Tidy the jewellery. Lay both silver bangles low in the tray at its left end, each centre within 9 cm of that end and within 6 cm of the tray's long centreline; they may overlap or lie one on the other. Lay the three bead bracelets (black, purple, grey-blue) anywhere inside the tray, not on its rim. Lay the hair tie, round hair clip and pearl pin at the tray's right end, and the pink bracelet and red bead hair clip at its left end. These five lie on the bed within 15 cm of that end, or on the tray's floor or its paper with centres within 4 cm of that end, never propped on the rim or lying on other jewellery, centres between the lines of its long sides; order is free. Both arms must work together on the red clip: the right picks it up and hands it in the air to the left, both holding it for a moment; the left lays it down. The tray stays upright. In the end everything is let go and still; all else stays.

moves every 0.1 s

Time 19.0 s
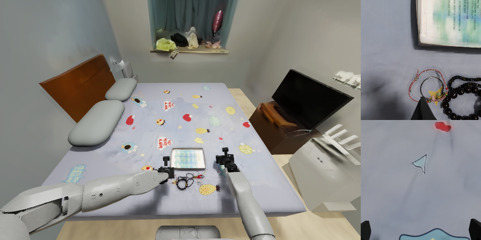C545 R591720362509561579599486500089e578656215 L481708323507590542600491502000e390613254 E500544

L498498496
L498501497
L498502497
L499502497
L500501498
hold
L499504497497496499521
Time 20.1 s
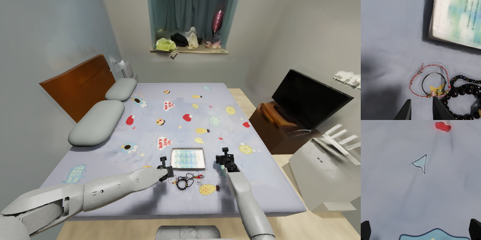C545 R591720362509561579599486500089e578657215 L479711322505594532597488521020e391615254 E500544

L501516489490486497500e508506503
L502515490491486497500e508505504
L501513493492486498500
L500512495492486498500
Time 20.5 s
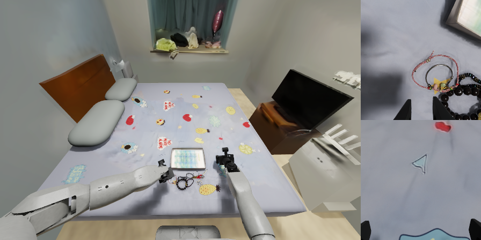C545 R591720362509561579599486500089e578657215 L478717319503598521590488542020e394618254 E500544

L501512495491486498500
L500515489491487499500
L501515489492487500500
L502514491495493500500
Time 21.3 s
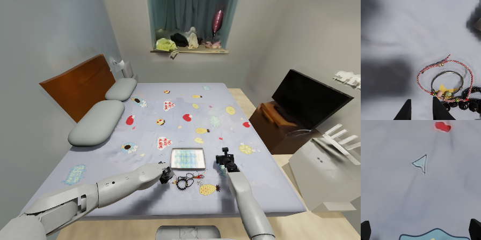C545 R591720362509561579599486500089e578657215 L478724317501600510580493560020e399622254 E500544

L502510496e507511490
L503510492
L502506492
L501502495
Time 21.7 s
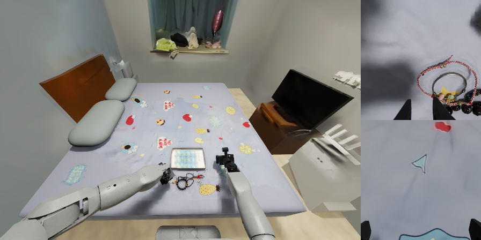C545 R591720362509561579599486500089e578657215 L478727316502600509580493560020e400625252 E500544

L501501497
L501501498
L501501497
L501501498
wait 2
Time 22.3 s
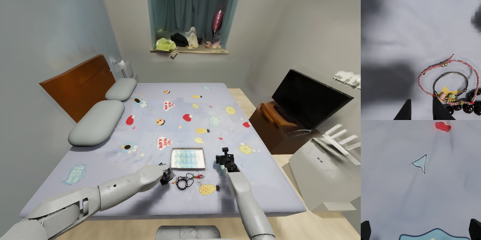C545 R591720362509561579599486500089e578657215 L478727316502600509580493560020e400625252 E500544

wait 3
L500502500499498500500
L500505499499497500500
L501506498
L501506498
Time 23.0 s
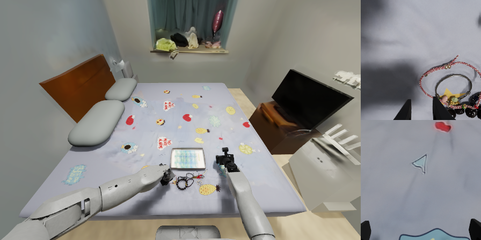C545 R591720362509561579599486500089e578657215 L478729315501600508579494562020e401626252 E500544

L500506499e506508493
L501505500e506508492
L501508497
L501509495
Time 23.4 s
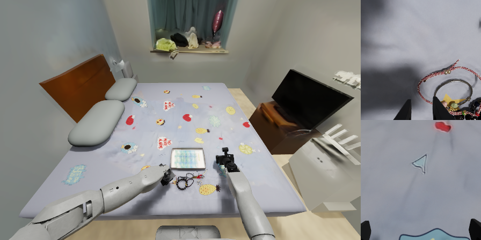C545 R591720362509561579599486500089e578657215 L478731316501600509578494562020e403628250 E500544

L501507498
L501506500
L501506501
L500506499e506507493
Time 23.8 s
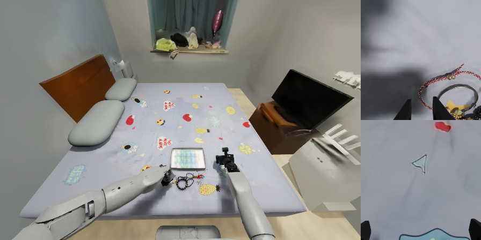C545 R591720362509561579599486500089e578657215 L478734316501600509578494562020e404629249 E500544

L500506499e506508492
L501508496
L501508496
L501506499
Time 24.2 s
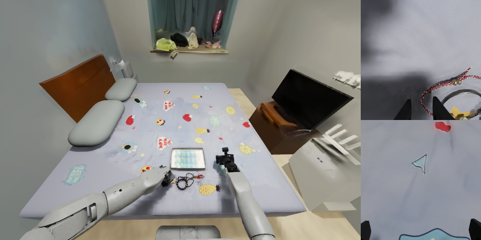C545 R591720362509561579599486500089e578657215 L478737316501600508578494562020e406632248 E500544

L501506500
L501506500
L501506499
L500507499e506506494
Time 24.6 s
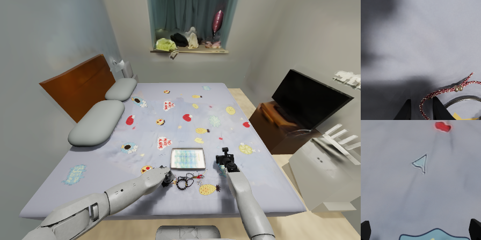C545 R591720362509561579599486500089e578657215 L478738316501600508578494562020e407632248 E500544

L500500500
L500500500
L499499501
hold
L500502501
L501504501
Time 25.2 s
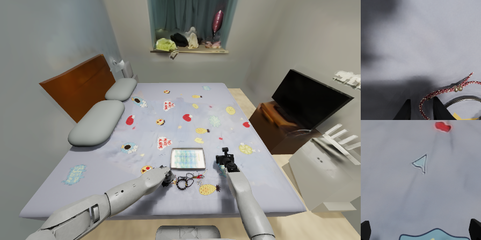C545 R591720362509561579599486500089e578656215 L478739316501600508578495562020e408633246 E500544

L500504501500500500479
L499503501500500500479
L502503502501500499492
L503501502
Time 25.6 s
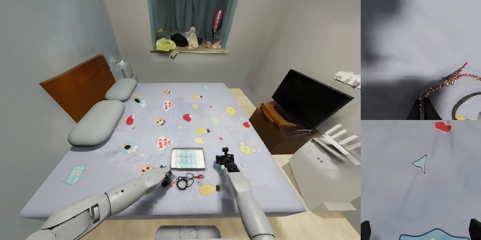C545 R591720362509561579599486500089e578657215 L478739315500600506578496562004e408634246 E500544

L502500502
L502501502
L502495502
L502489502
